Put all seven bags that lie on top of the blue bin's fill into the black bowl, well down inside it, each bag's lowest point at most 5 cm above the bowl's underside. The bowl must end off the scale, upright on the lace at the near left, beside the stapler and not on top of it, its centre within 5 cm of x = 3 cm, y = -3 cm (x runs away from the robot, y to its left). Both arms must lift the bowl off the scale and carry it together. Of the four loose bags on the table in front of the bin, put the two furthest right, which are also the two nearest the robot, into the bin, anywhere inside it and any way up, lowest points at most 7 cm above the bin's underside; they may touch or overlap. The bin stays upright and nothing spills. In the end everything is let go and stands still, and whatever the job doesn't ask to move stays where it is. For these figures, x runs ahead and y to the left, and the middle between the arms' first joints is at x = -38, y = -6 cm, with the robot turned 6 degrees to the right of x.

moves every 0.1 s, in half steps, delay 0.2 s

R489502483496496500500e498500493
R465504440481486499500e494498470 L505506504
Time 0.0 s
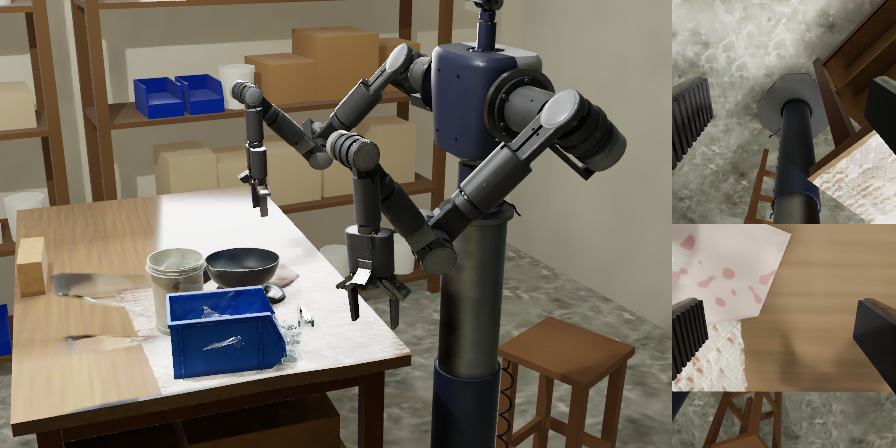C520 R445693790504600502465500594074e486659830 L519682594507600503413505548076e551657628

R437508394468474501500e490496445 L506506502
R423506361459468502500e488492429 L504504501
R426504353458470504500e487488425
R441500370464476506500e491488433
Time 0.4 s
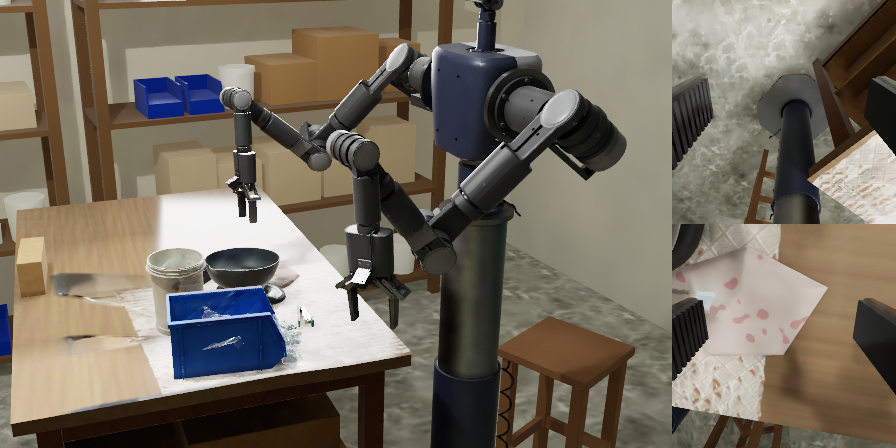C520 R435695775503599486452514587074e485659824 L519681594507600503413505548076e551657628

R466496413477484504500e495492456
R488494464491494501500e497494480
R499494491
R501496498
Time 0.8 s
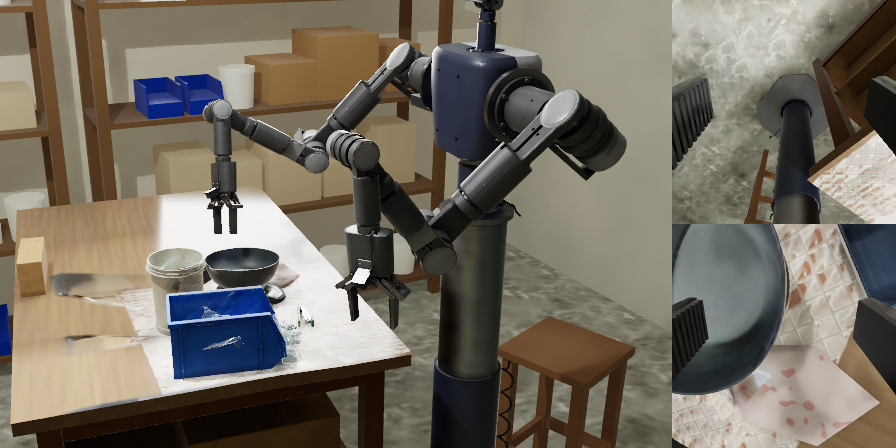C520 R425697754504594467439529574074e484657813 L519681594507600503413505548076e551657628

R501496498
R501496498
R501496498
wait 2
L491500501499502502500e498498499
L466498507498506506500e496494500
L431494515497512509500e489488500
L400492529495516513500e484484498
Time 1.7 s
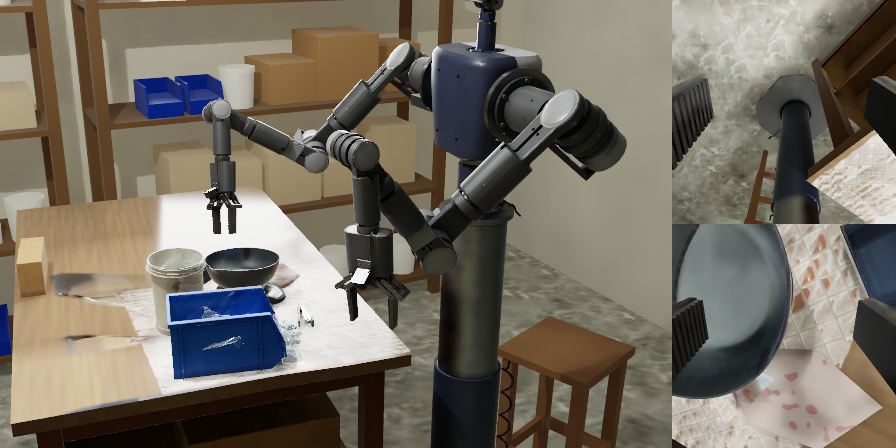C520 R425696753504594466439529574074e484657813 L517682594506600502413504549076e551656628

L375490550496520518500e481478499
L357488575499524519500e476474502
L351488605501526520500e473468503
L355488634506526519500e471466502
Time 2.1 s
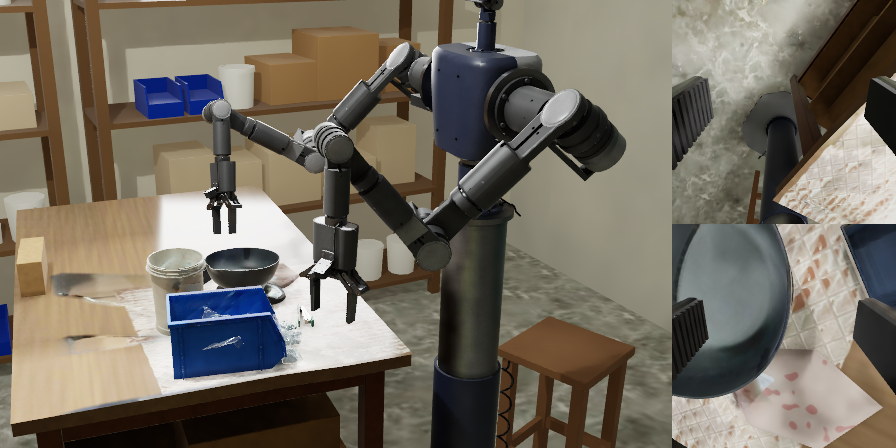C520 R425696753504594466439529574074e484657813 L494680603495600500420495559076e548653628

L370494663512524515500e471464504
L391500686516522510500e470460506
L417506697519518505500e471460509
L444514697522512499500e473460509
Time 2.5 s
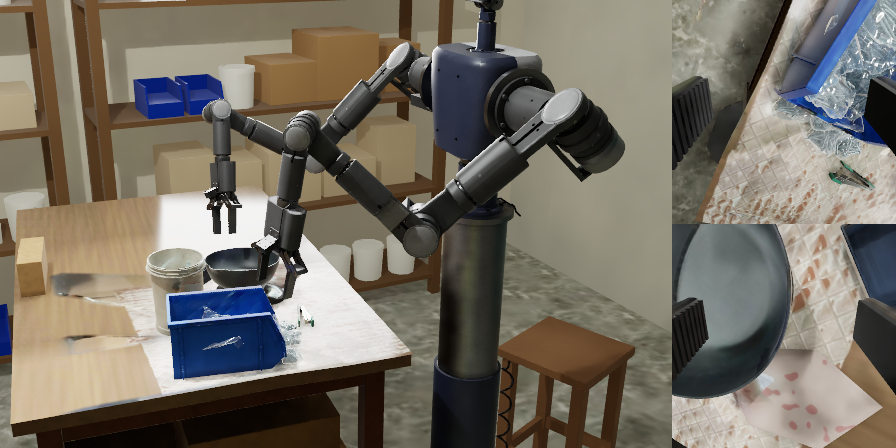C520 R425696753504594466439529574074e484657813 L465679634482598510432481571076e542647629

L472522690524506494500e475462510
L493528676523500489500e477464511
L506530656520496486500e479464511
L515530633517492483500e481464512
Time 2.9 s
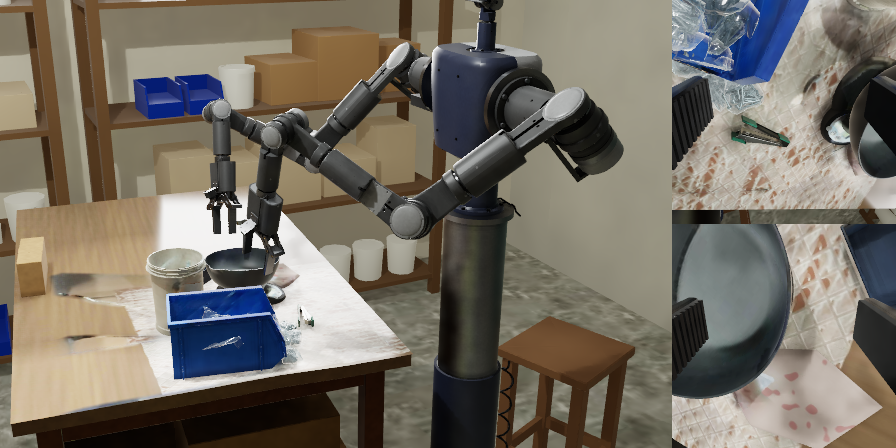C520 R425696753504594466439529574074e484657813 L454683676485595529436468570076e537638631

L517530609515488482500e483468511
L518526585512488485500e486474508
L515524563509488486500e491478507
L508518541506490489500e493482508
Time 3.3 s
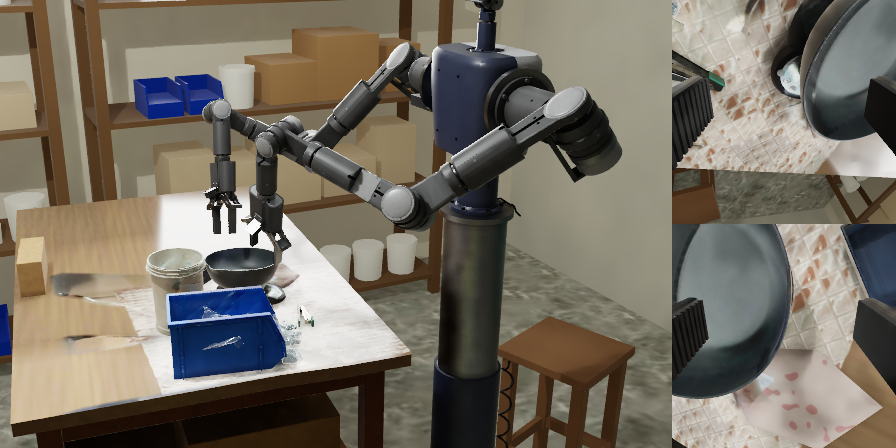C520 R425696753504594466439529574074e484657813 L457689704493591541427467560076e533632633

L505510521502494494500e496488505
L502502507e497494501
hold
hold
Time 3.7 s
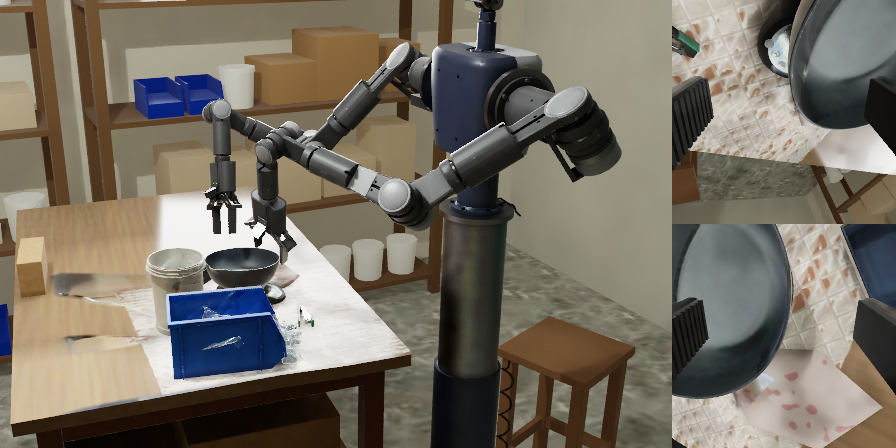C520 R425696753504594466439529574074e484657813 L459692712497589545422470555076e532629634

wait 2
R495510496500500500491 L497512503500500500491
R492522493500500500491 L493522506500500500491
R492526493500500500483 L495526509500500500481
R494520493500500500490 L495522507500500500488
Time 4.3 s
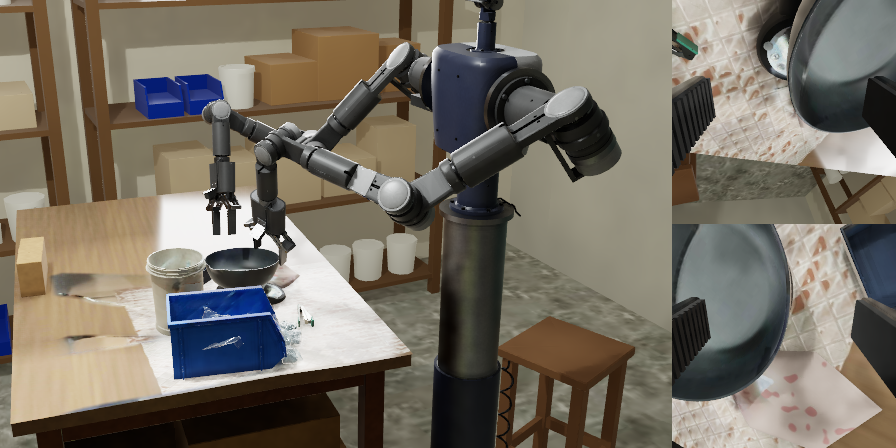C520 R424697752504594466439529574069e484657812 L458694712496589545422470554071e532629635

R498520493500500500481 L499522508500500500481e496492505
R501524492500500500481 L500522511500500500482e496492505
R503524492501500498486 L498522510498502499486
R502522494 L499520508
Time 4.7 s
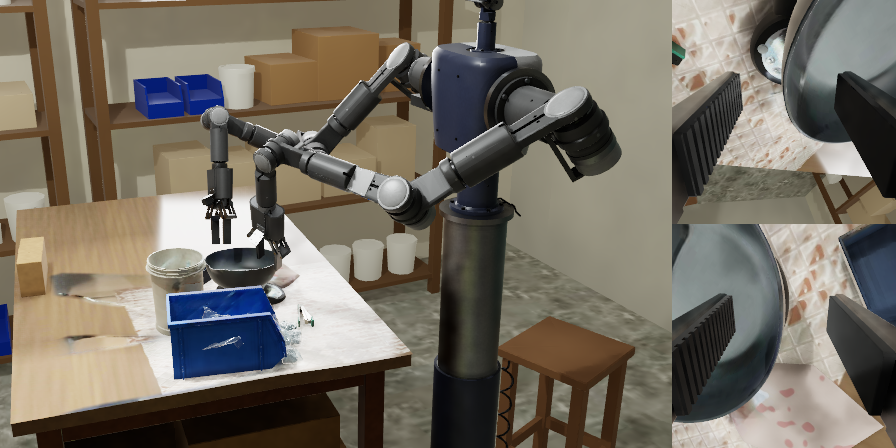C520 R422701751503594466439529574044e484657812 L458698714496589545422469554044e532629637

R500520494 L500514511
R502518494 L501514509
R502514494 L500514506
R502514494498498499495 L500512506500500500495
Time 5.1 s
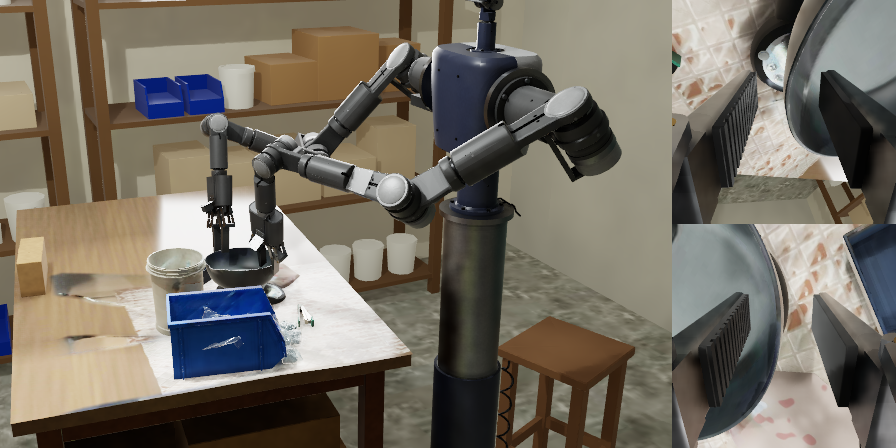C520 R422705749504594466439529574034e485658811 L457702715497590544422470555034e531628638

R501512496498498499495 L500512504500500500495
R503508499 L499506502
R501504498500500500481 L500502500500500500481
R500502500500500500491 L500500500500500500491
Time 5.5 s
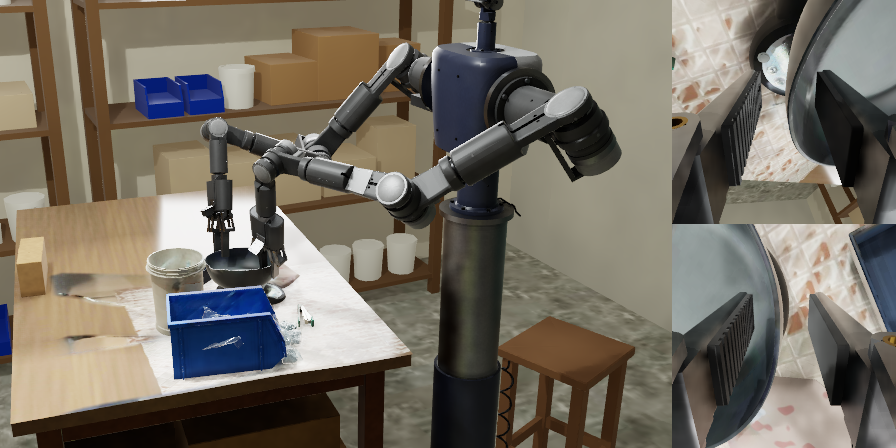C520 R422708749504594465438530573030e486659811 L457705717497589545422470555030e531627639

R500500500500500500484 L500500500500500500484
R500500500500502500489 L500500500500500500490
R500500500500502500494 L500500500500500500494
R499502502502500501495 L500500500500500500495
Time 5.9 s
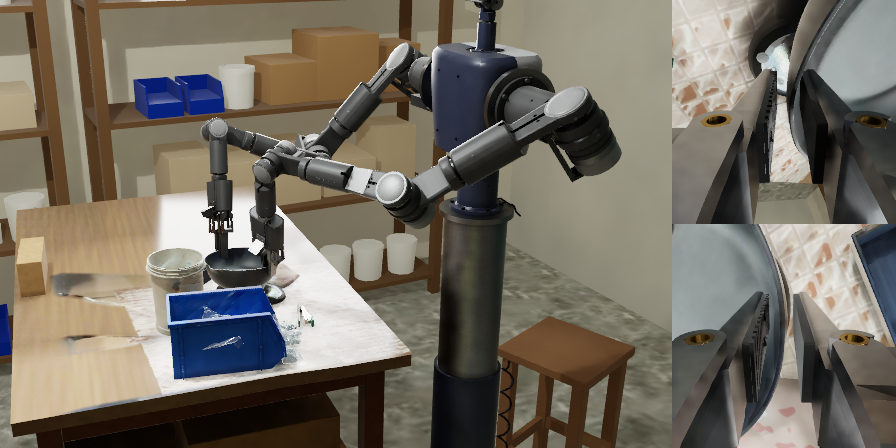C520 R423708748504594465438530573009e486659810 L457705717497589545422470555009e531627639

R499502502502500501495 L500500500500500500495
R500500500500500500495 L500500500500500500495
R500492500 L500492500
R499484502 L500484500
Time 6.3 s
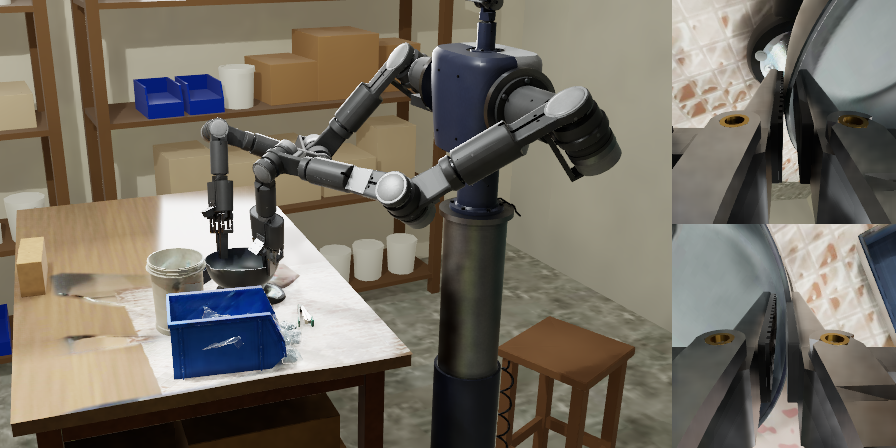C520 R423708747504594465438530572005e486659810 L457705717497589545422469555005e531627639

R500476500 L498476499
R497472501 L498472499
R496478500 L498478499
R497490501 L498490499e503506503
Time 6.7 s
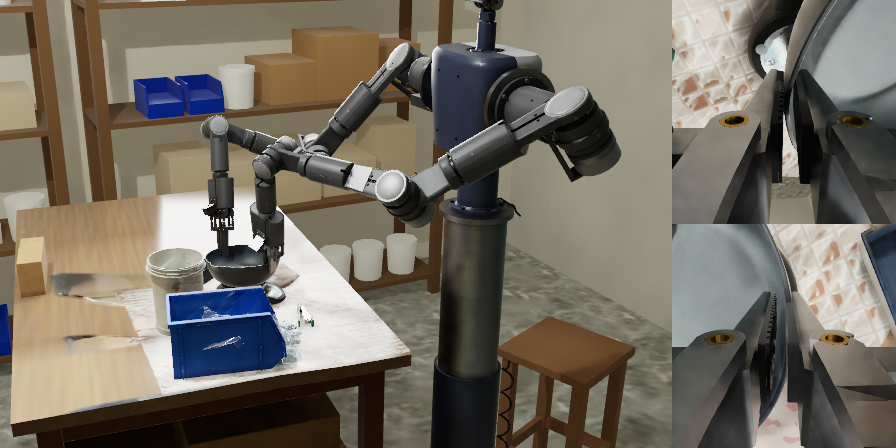C520 R424705747505594465438530573005e486659810 L458702717497589545422470555005e531626639

Le502508505
hold
hold
hold
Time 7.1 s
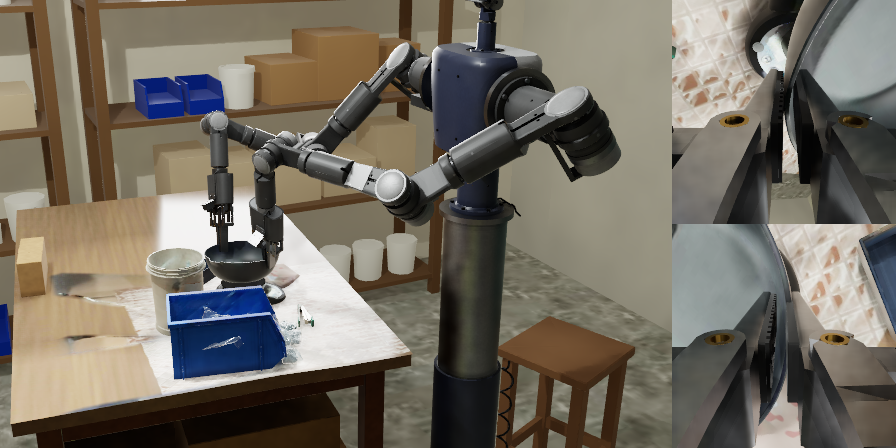C520 R424703747505594465438530573005e485658810 L457700717497589545422470555005e531626638

R510498495 L509500493
R521500489500504500495 L518500485500502500495
R525502486 L522502480
R526502486500504500495 L521502478500504500495
R526500486 L520502480
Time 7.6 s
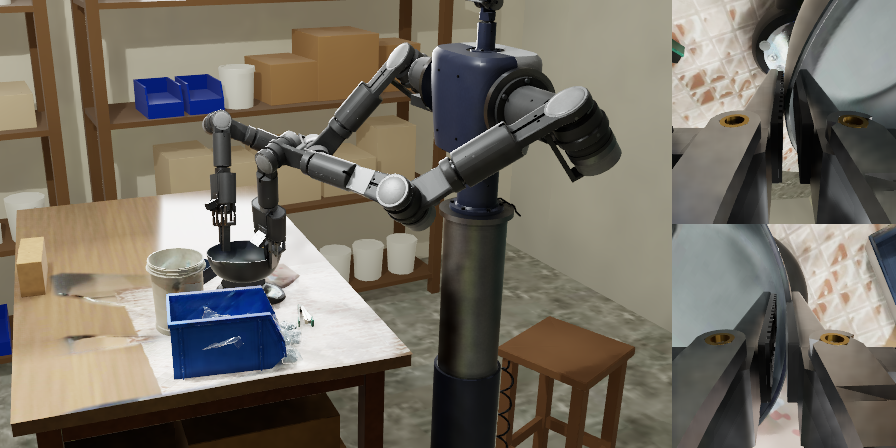C520 R427702746504594465439530573005e487660809 L460699715497589545423470556005e532629635

R526502486500504500495 L522502480500504500495
R519502490 L516502485
R521502491 L514502484
R523502489500502500495 L519502484498502499495e512524490
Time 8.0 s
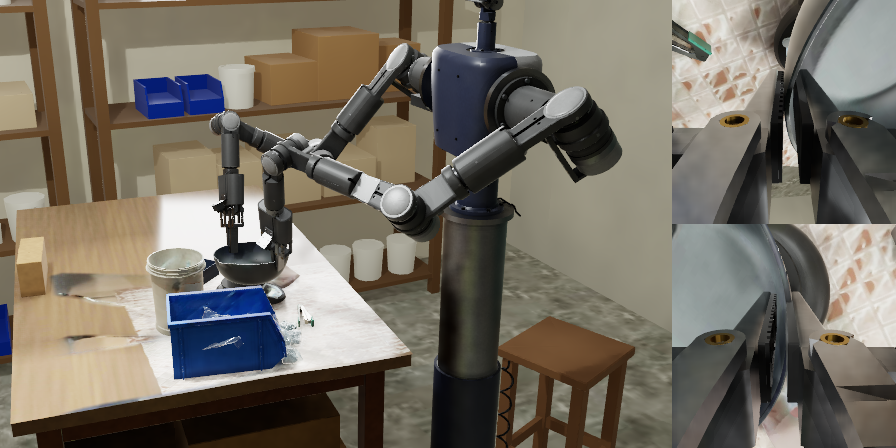C520 R431702743503594465441530575005e490662808 L464699712498589545424469558005e533632630

R526502486500504500495 L522502480498504499495e513526488
R526502486 L523502485
R526502486500504500495 L521502482500504500495
R526502486 L522502480
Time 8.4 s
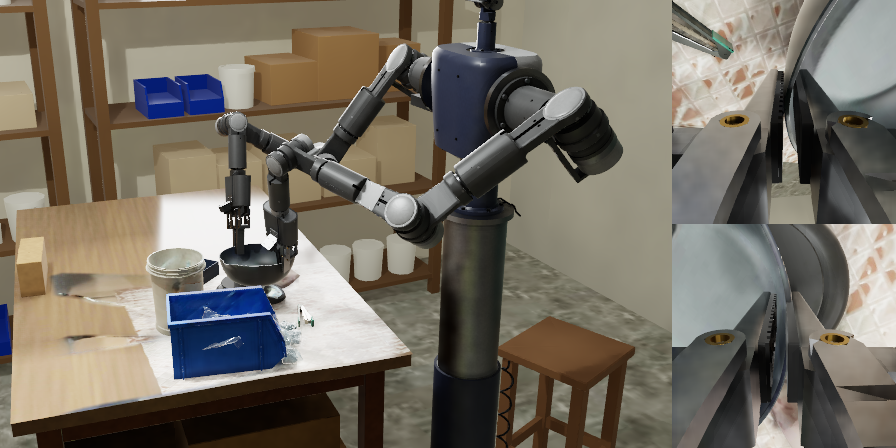C520 R436702741502594465442530576005e492665807 L468699709499590544425470559005e535636627

R521502491 L514502484
R521500491500502500495 L516502487500502500495
R524500487500504500495 L519502484500504500495
R526502486 L522502480
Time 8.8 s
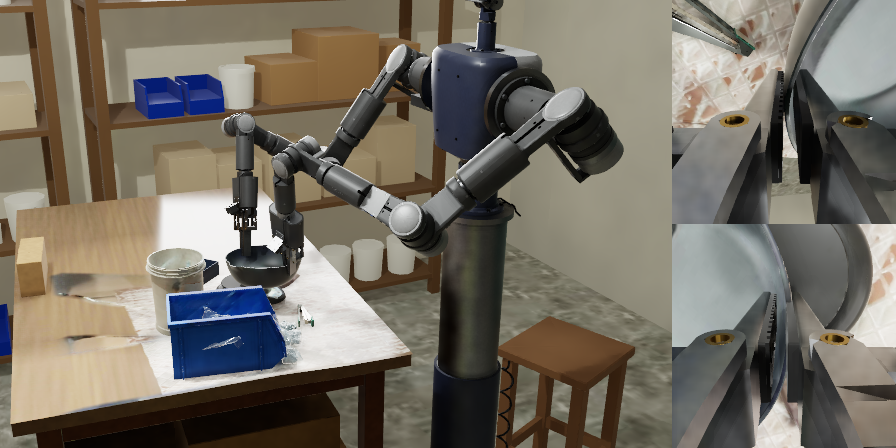C520 R440702739501594465444530577005e495667806 L471699706500590544427470561005e537638623

R526502486501504498495 L520502480500504500495e516524487
R526500486 L520502480e516524491
R526500486500504500495 L523500485502502501495
R519500490 L516502487
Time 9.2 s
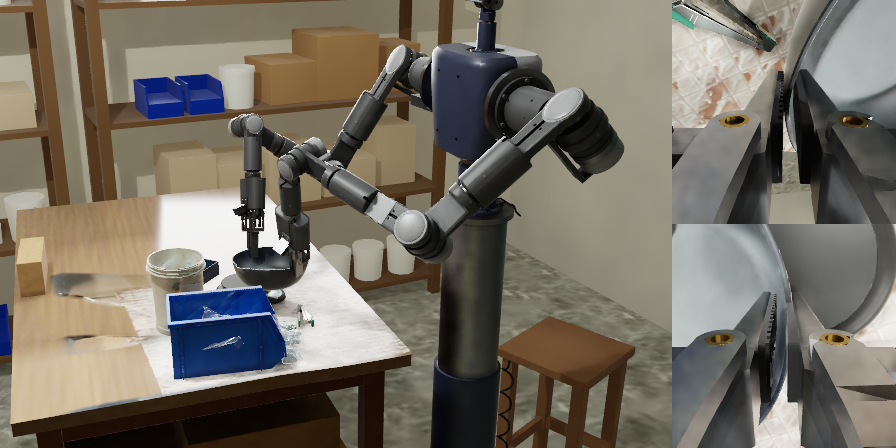C520 R445702736501594465446530578005e498669804 L476699702501590544428470563005e540641620

R519502488e506506507 L516502485500504500495
R524502487500504500495e507506509 L519500484
R525502490 L520502482500504500495
R526502488500502500495 L521502482
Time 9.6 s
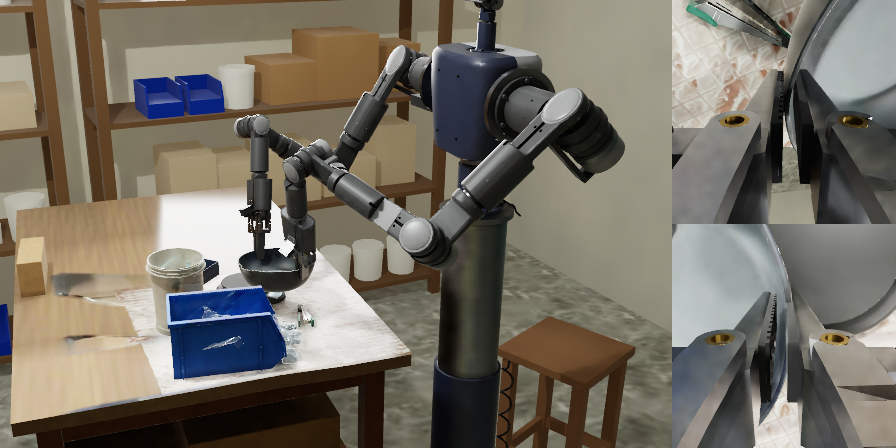C520 R450702734500594465448530580005e501670804 L480699699502590545429470564005e542644617

R526500486498504499495 L522502480500504500495e515520493
R528500487 L522502480e515520495
R521502491 L515500488
R519502490500502500495 L516502487500502500495
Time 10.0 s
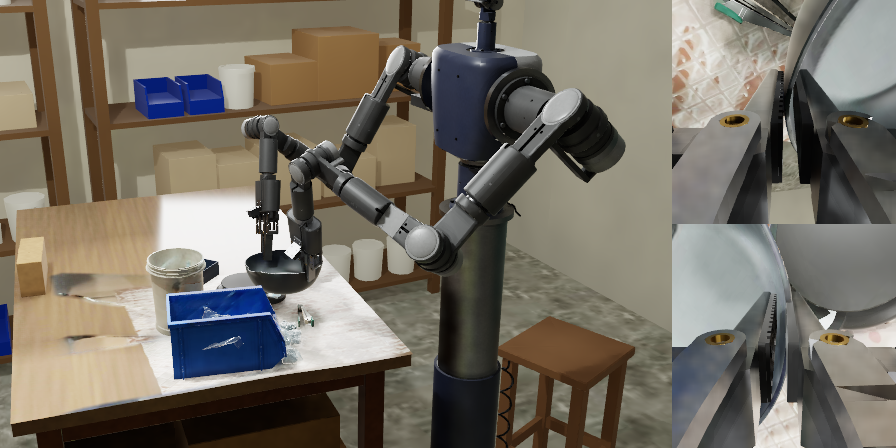C520 R455702731499593464449530581005e503672803 L484699696503589545431469566005e545647614

R522500487500504500495e502502505 L519502484498504499495
R522500487e501502509 L517502483
R521502491502502501495 L515502482500502500495
R524502487 L520502482500504500495e517518494
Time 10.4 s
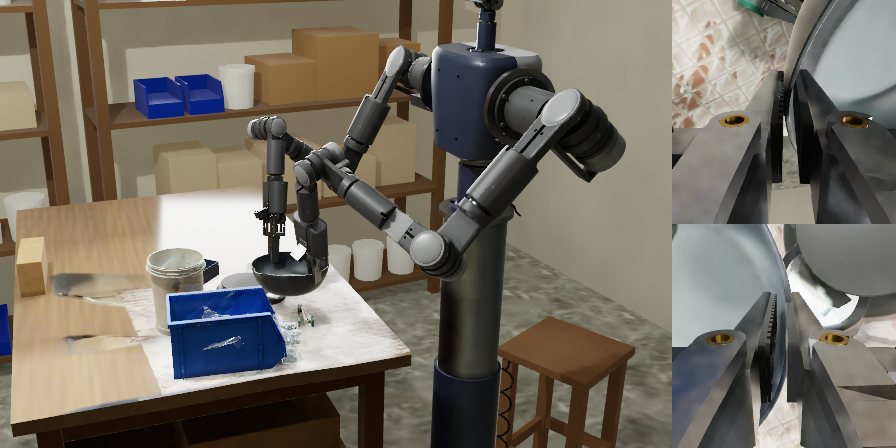C520 R459702729498593464451531582005e505673803 L487699693504590544432470567005e547649611

R522502487500502500495 L517504483e516520497
R522504487500504500495 L517504487
R525504486e504502508 L520504482500504500495
R522504487e498500512 L518504481
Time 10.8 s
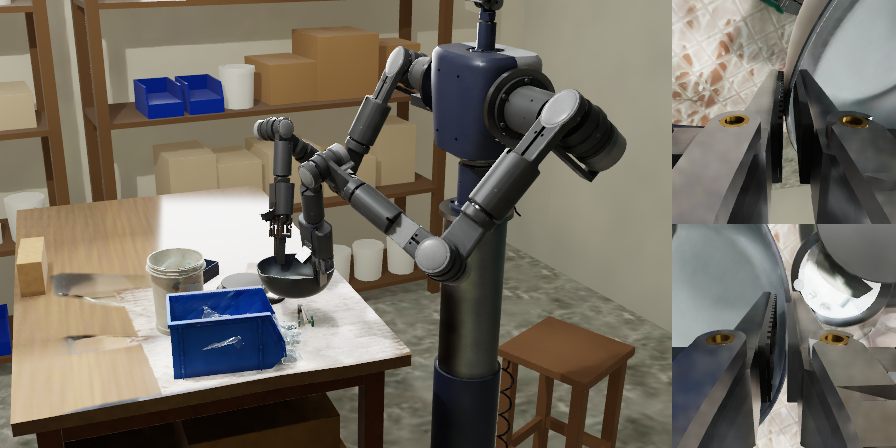C520 R463703726497594465452530583005e507674803 L491700690505590544434470568005e550651610

R519504490500502500495 L515506482500502500495
R523504485 L516506480500504500495
R522504487500502500495 L516506480
R522504487500504500495 L516506480500502500495e517516494
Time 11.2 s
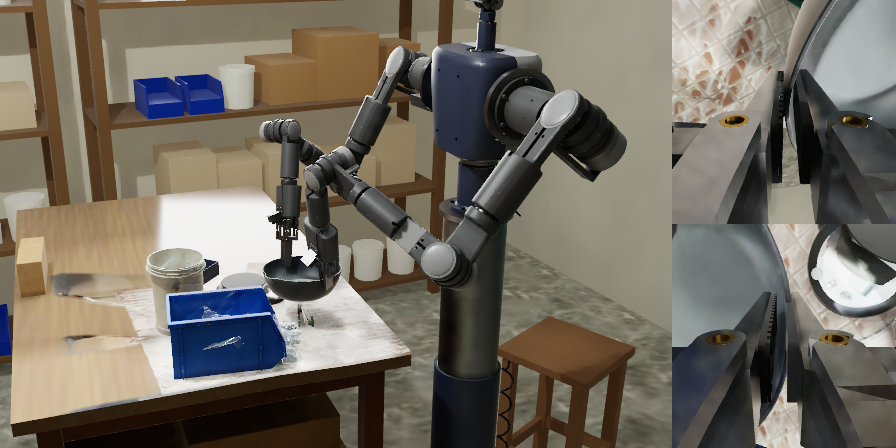C520 R468703723497594465454530584005e508675803 L495700686506590544435470570005e552653607

R523506483e500500506 L518506479e519518494
R524506481500502500495e497498509 L520506482500504500495
R522508487502502501495 L518506479
R525506486500504500495 L517506478500504500495
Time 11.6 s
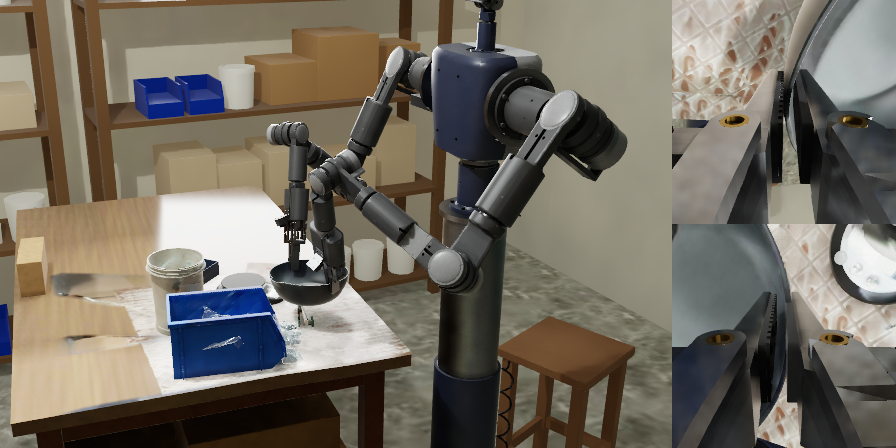C520 R473705720496593464457530585005e511676802 L498701683507590544437470571005e555655605

R523504485 L516506480
R523506485e499498504 L516506480
R523506483500502500495e494498504 L518508479500504500495
R522506487502504501495 L518508479
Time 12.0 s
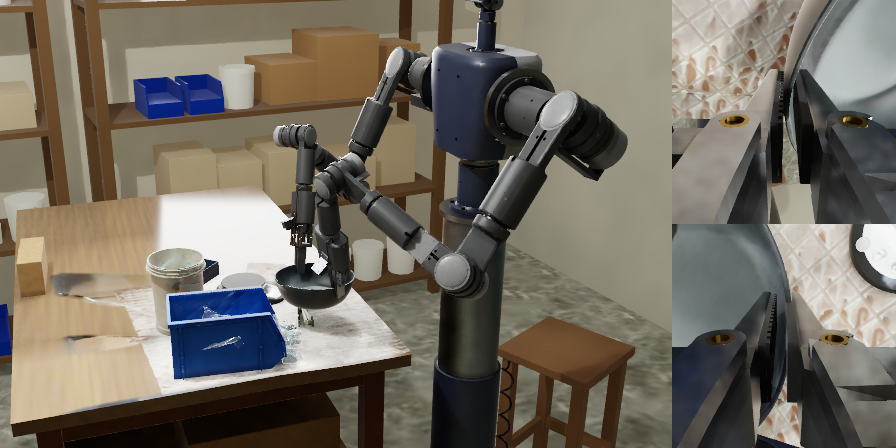C520 R478706716495593464459531586005e512676802 L502703678508590543438470573005e558656601

R525504486 L517506478500504500495
R523506483500502500495 L517506477
R520506486 L516506480
R523504485500504500495 L516506480500504500495
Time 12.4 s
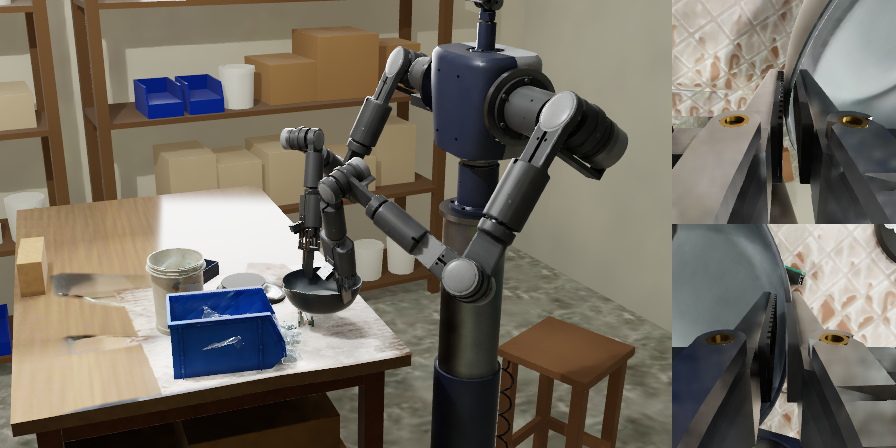C520 R482707714494593465461530587005e511676803 L505704675509590544440470574005e561657598

R523504485 L518506479
R523506485500502500495 L517506478500502500495
R525506484 L518508479500504500495
R523504483500504500495 L519508477
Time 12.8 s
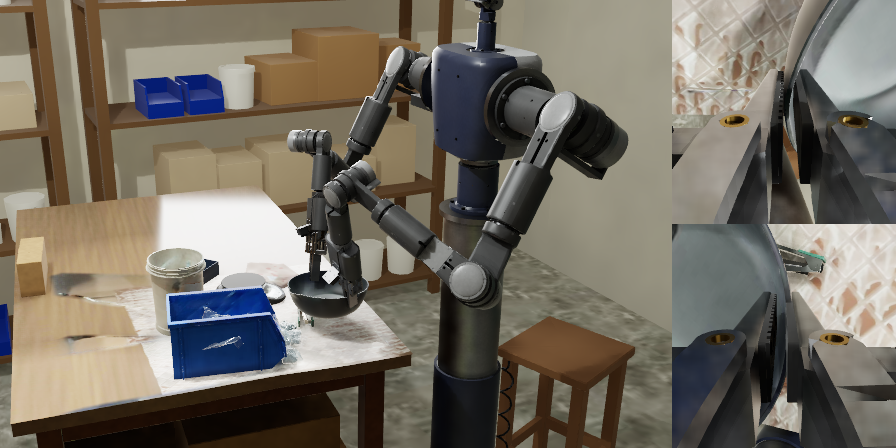C520 R486708710493593465463530588005e511676802 L509705671510589543442470576005e564658595

R523504483 L517506478e514494473
R523506485 L516508480500504500495e514492473
R523508483501504498495e497498497 L517508477
R519506488e489494500 L513506483
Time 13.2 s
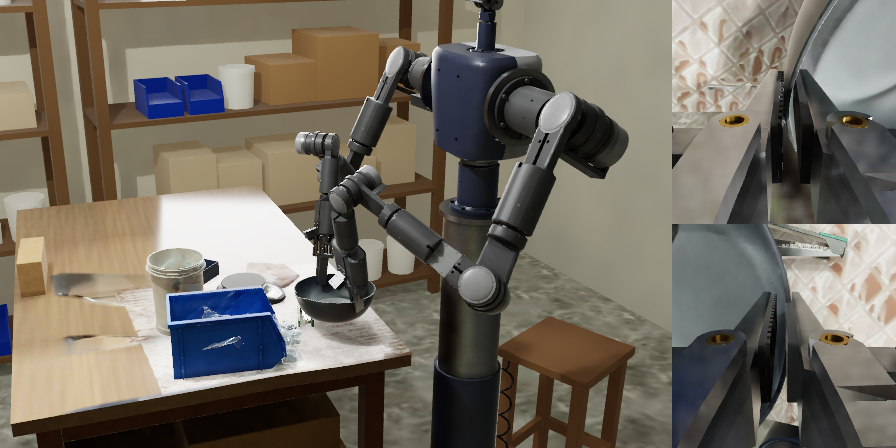C520 R490709707492593465464530589005e512676801 L513706668511589544443470576005e568658591

R516508491 L513510483498502499495
R517512487 L515512482
R514508490 L511510487
R514510490e492496505 L513512488
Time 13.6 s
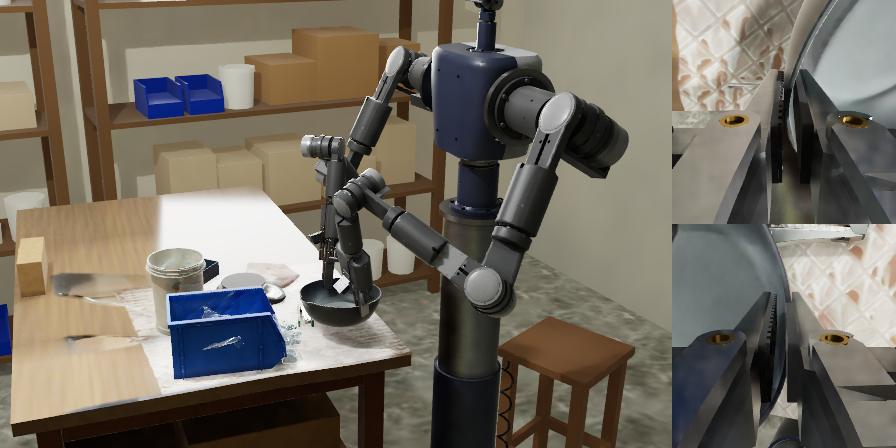C520 R494710704492593465467530589005e512676800 L516707664512589543445470578005e570658588

R517516487e489496507 L516516487
R511512493 L512512490e515496482
R510514495 L510514491e515496482
R514520492 L512520485
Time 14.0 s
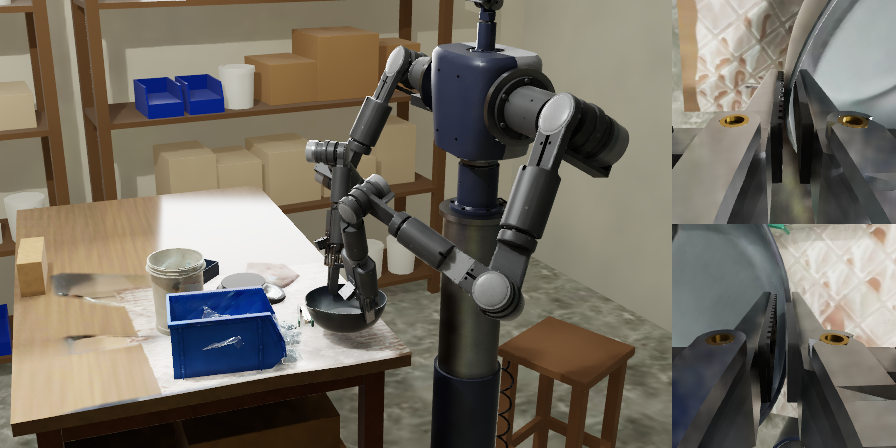C520 R497713702492594466467530589005e512675800 L519710662513589543445470578005e573659586

R511516493e491496507 L510516489
R511516493e486494508 L512518492
R508520495 L512522492
R508516496 L508518495
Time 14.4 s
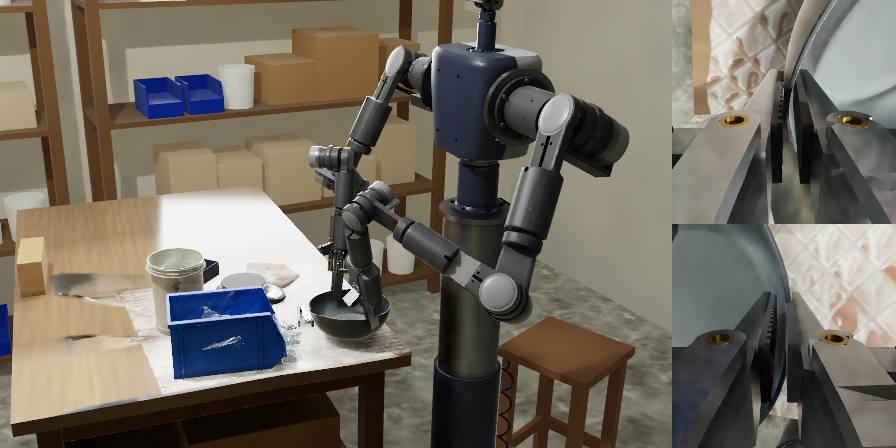C520 R499716700492594465467530589005e512676801 L521713660513589543445470578005e576659583

R505510498 L503510497
R502506501500502500521e489496507 L501504498499500502521
R502502501500502500521e487494506 L501502498499500502521
R499500502500498500519 L501502498500502500518
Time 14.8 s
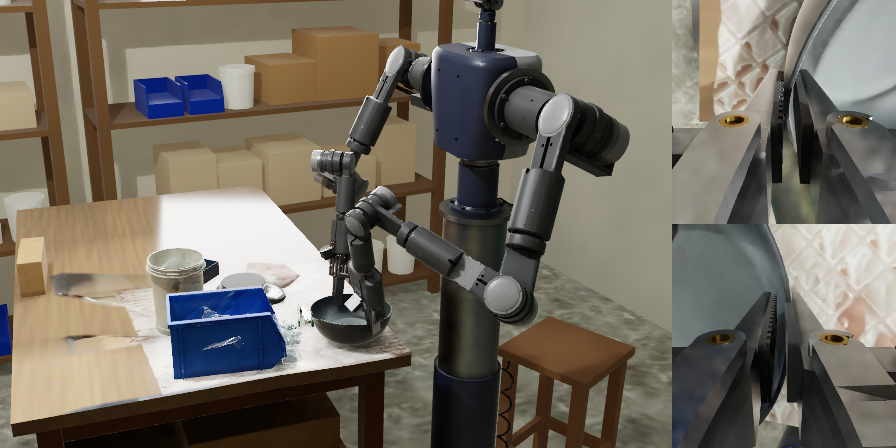C520 R501719700492594466467530589006e512675801 L522716659512590543445470578006e578660583

R500500500500500500505
hold
hold
hold
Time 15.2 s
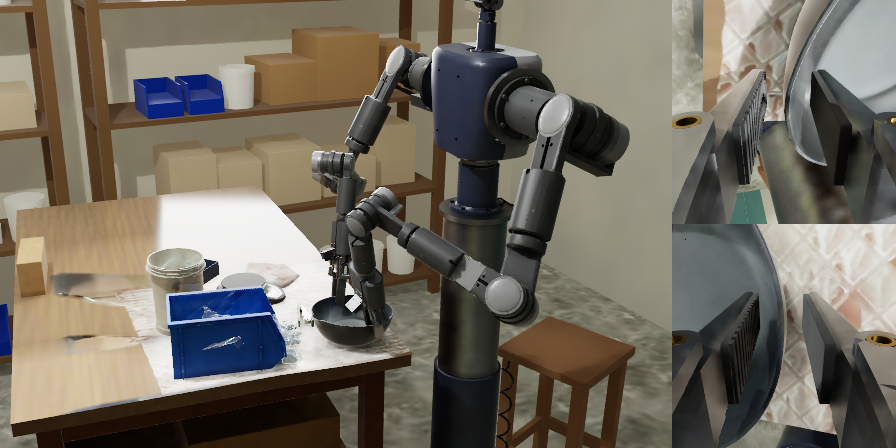C520 R500719701492594466467530590024e511675802 L522716659512590543445470578024e579660583

R501488503 L498488495
R502478507 L497478490
R501472509 L494474487
R500478506e476486506 L495482490e495482483
R499478502500500500515e471484502 L496480494500498500515e494480483
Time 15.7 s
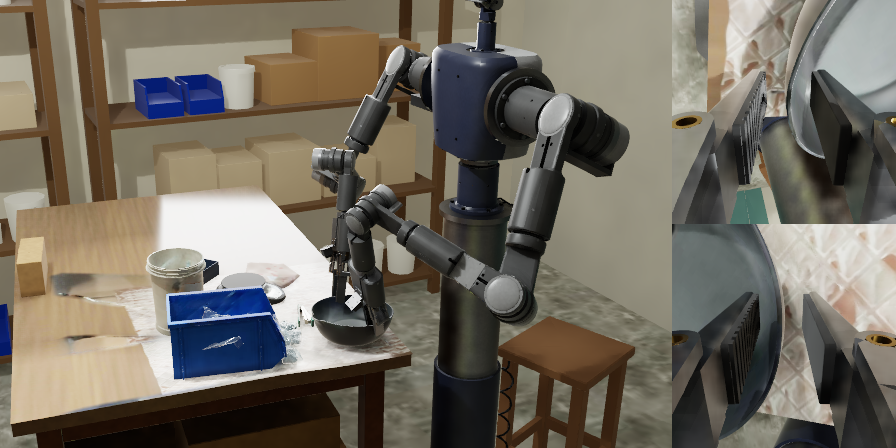C520 R501717702492594467467529590024e509674802 L522714658513590543446471579024e578659582

R497474503499498502515 L498474493500500500515
R499470502499500502511 L498470495499500502511
R499470502 L498472495
R500470500e470478495 L498472495
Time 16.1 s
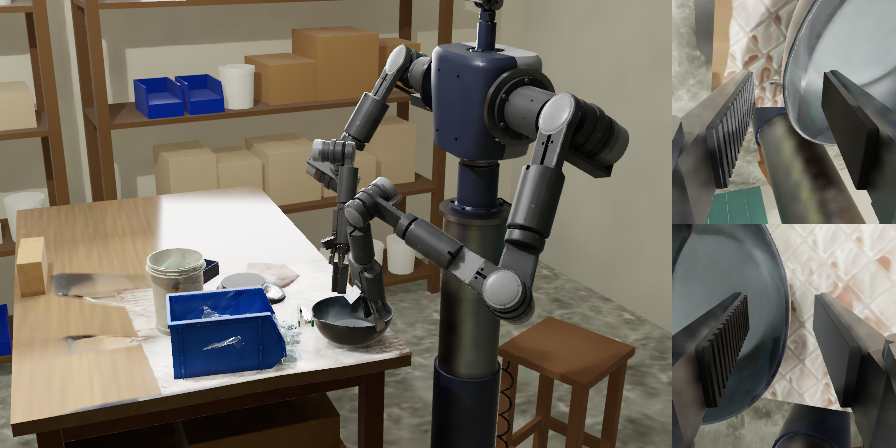C520 R501711703492594467467529590037e505671801 L521708657512590543445470578038e576653578

R498478499e468478501 L497480490e489466477
R494490500 L498492489e497494497
Le501512509
Le502516511
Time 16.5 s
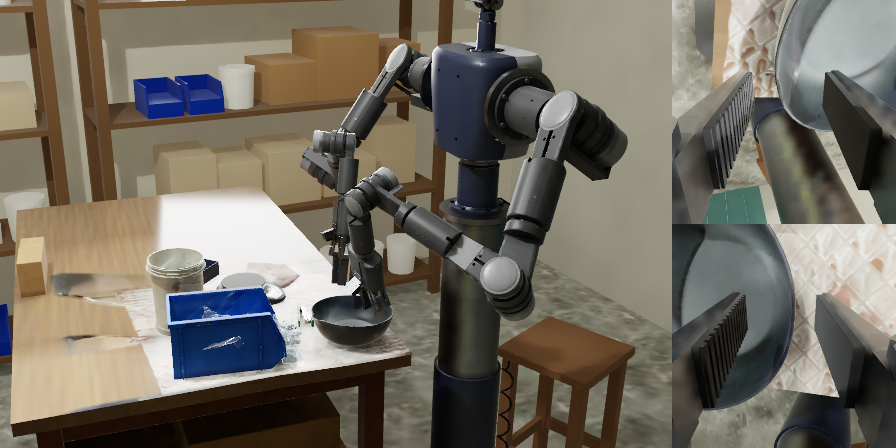C520 R501707703492594466467529590038e501669800 L521704656512590543445470578038e574647574

Le504518512
Le504518512
R483504522507496498500e487492506
R444508577525490496500e460474517
R398498639543484493500e429450529 L500500496e502508505
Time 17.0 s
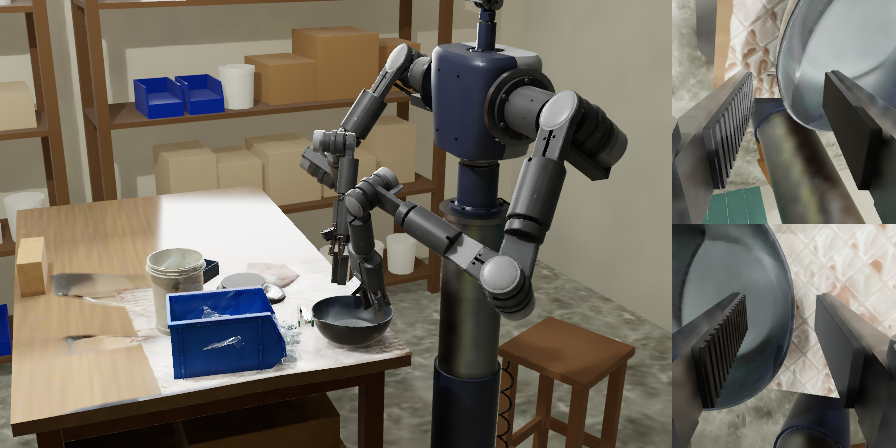C520 R501707703492594467467529590038e500667801 L521704656512590543445470578038e574646573

R381468673548480486500e413428538 Le501512509
R387432674540480478500e413420545 L500500504
R412416647530484477500e427426541
R445434593516492485500e454448528 Le502510507
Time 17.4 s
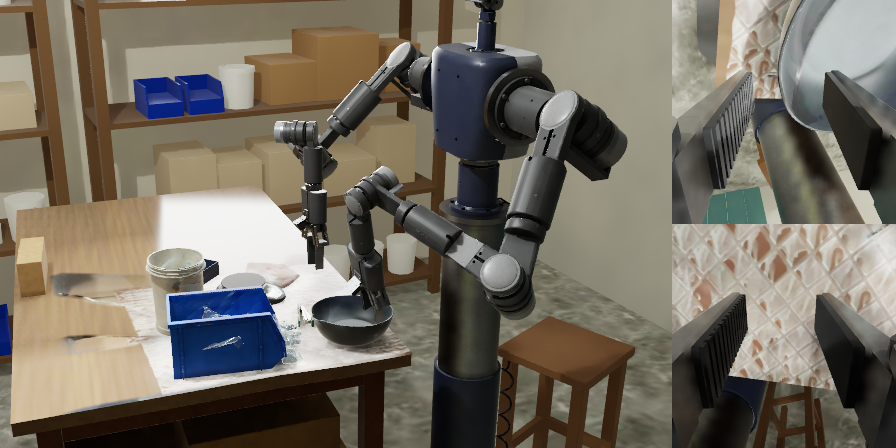C520 R484704733505600496454506589038e488658806 L521704656512590542445470578038e574645572

R474470535504498495500e483478513 Le501512509
R493494508 Le502512507
Le502510507
Le502512507
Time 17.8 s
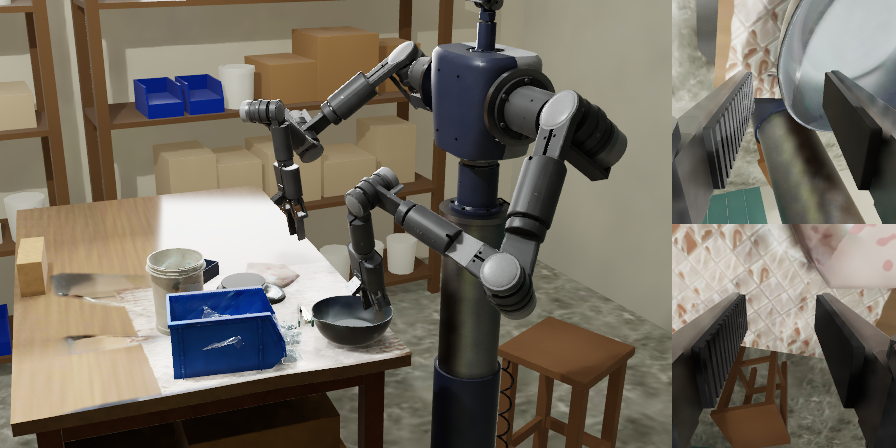C520 R474693749514599506449501586038e479649811 L521704656512590542445471578038e574645572

Le502512507
L492500499501498498500e495498502
L470502495495488496500e479494511
L440504490489476494500e460488522
L412500489486468493500e441478534
L392496486480460491500e425468543
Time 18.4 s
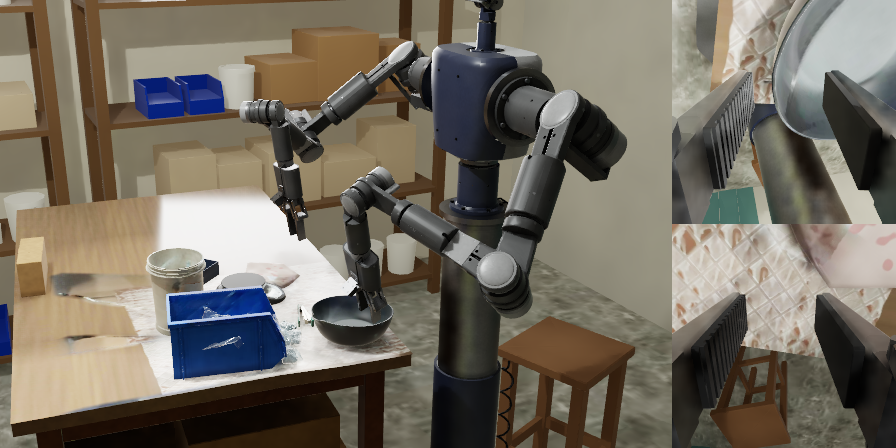C520 R474693749514599506449501586038e479649811 L517704655511590541439474575038e571644574

L380488485477452492500e415456552
L373478485475448493500e412446559
L373470481473446492500e412436566
L377458482474446495500e415430569
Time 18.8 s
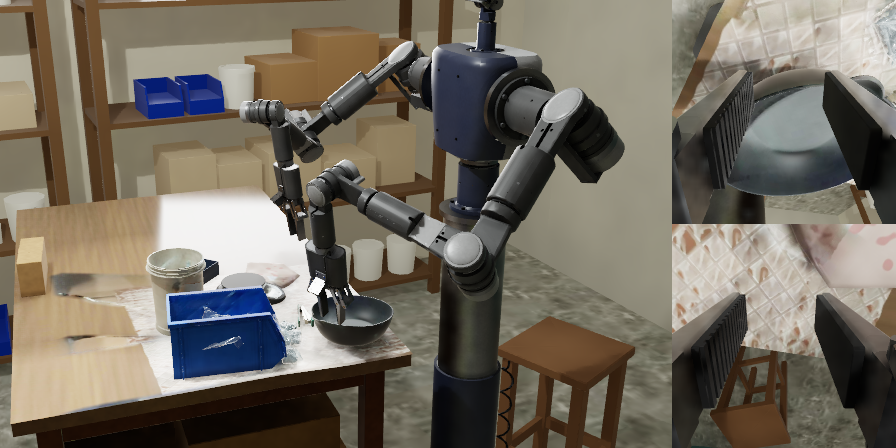C520 R474693749514599506449501586038e479649811 L495704651506595530416489553038e556637582

L387450482475448499500e426426569
L402444483476450502500e436426568
L418444485478454502500e447430563
L435448487482462504500e458438557
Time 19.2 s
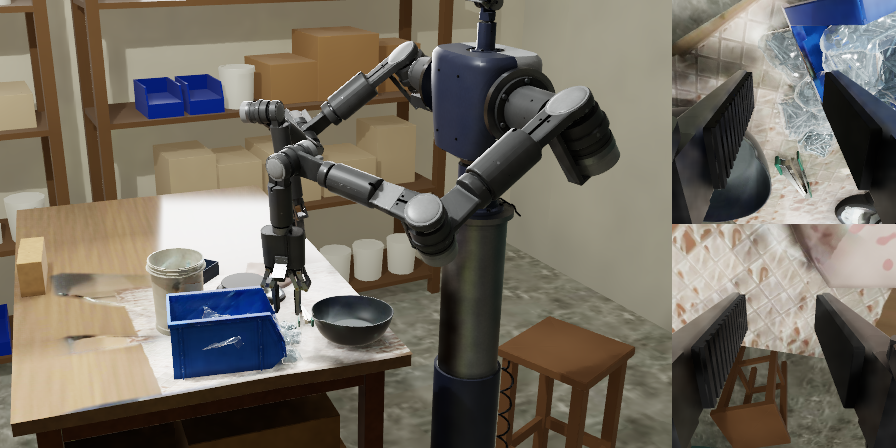C520 R474693749514599506449502586038e479649811 L471697645501599513401499515038e541623596

L452456491486474503500e471452543
L472472496491484501500e483470528
L489486500497494501500e493488512
L497496501
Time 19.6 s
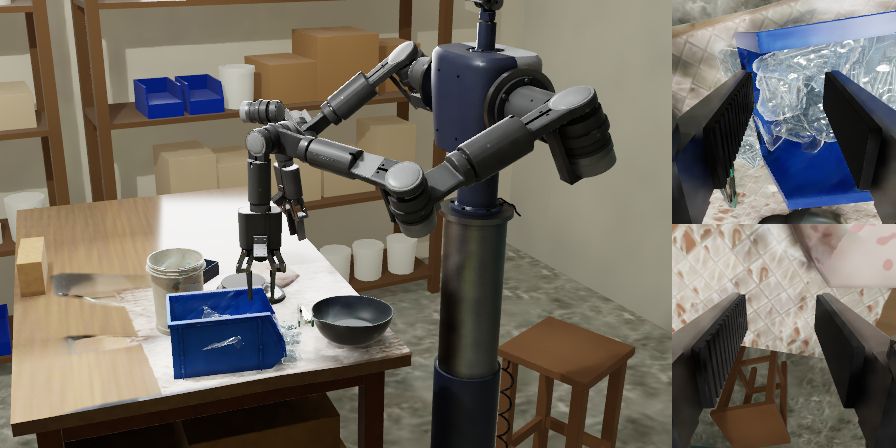C520 R474693749514599506449502586038e479649811 L459687642498600500401498488038e533612605

hold
hold
hold
L486508503503498503500e499502504
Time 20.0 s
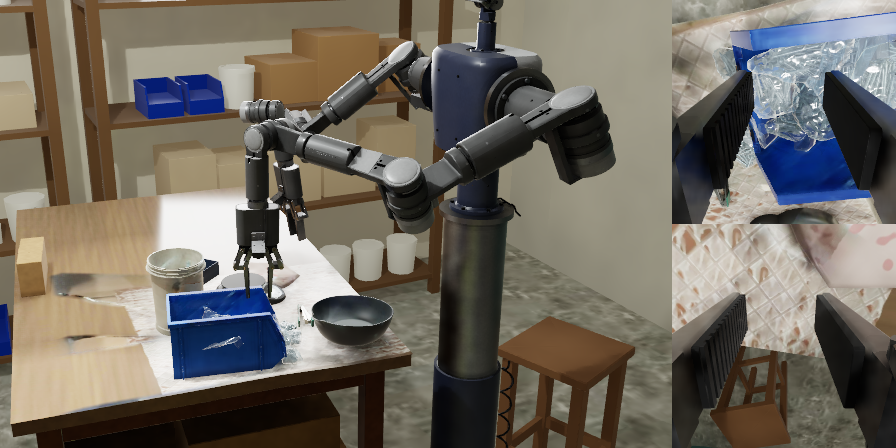C520 R474693749514599506449502586038e479649811 L458687642498600500401498488038e532611607

L448530515512494509500e496508518
L409552522520490516500e492512533
L397564520523486519500e492516540
L412562508519486518500e493516536
L446544501511490510500e495512524
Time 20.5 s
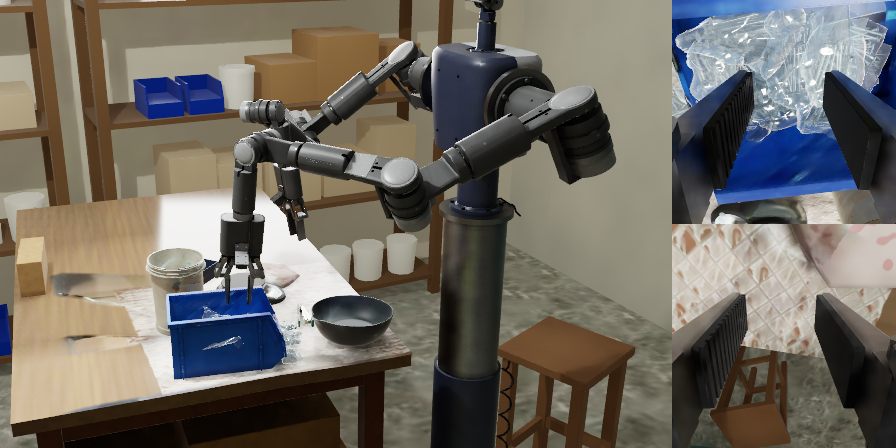C520 R474693749514599506449502586038e479649811 L444693645487599510402489482038e531613610

L483520500e498504512
L499504504
hold
hold
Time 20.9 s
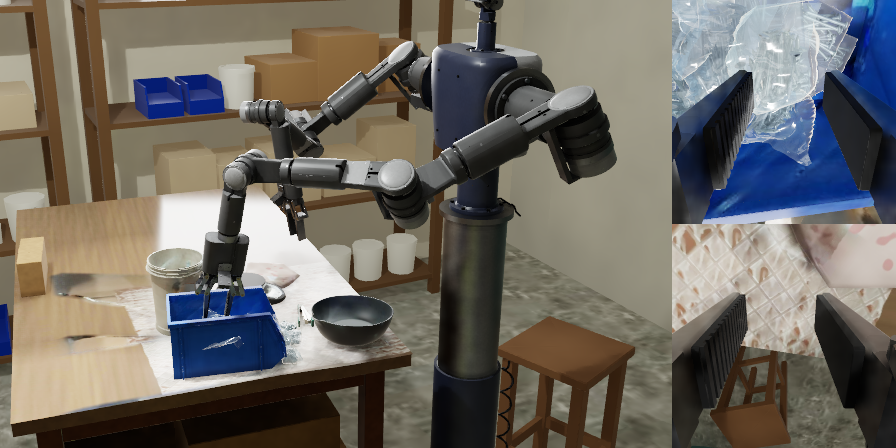C520 R474693749514599506449502586038e479649811 L434700645480597515404484476038e530615615

hold
L503512503
L505524504
L509528505
L507524505e507538509
L499522502e502528522
